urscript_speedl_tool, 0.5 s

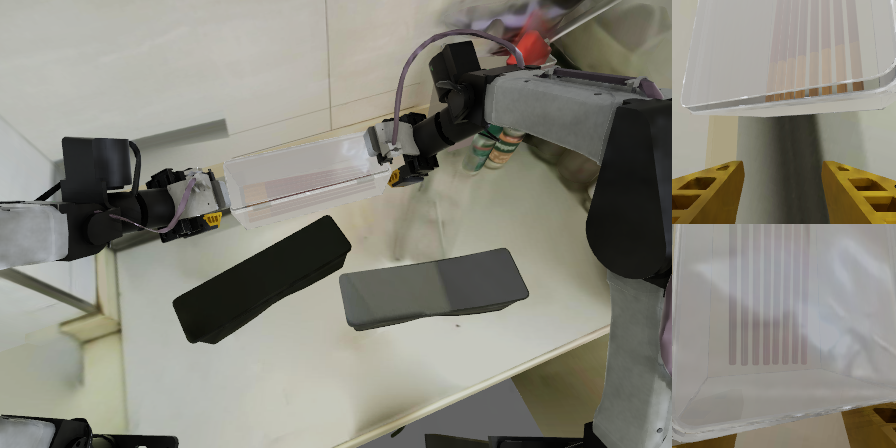R 83 506 416, -62 77 15, -24 -38 89, 57. L -223 502 329, 47 68 57, 28 50 -82, 46. Camera 546, -1 87 49, 100 1 0

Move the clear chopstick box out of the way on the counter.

speedl(in_tool([0.063, -0.003, -0.001, 0.02, 0.16, -0.04]), a=5) # right
rq_move(103) # right
speedl(in_tool([0.059, -0.001, -0.006, -0.05, 0.19, 0.07]), a=5) # left
rq_move(133) # left
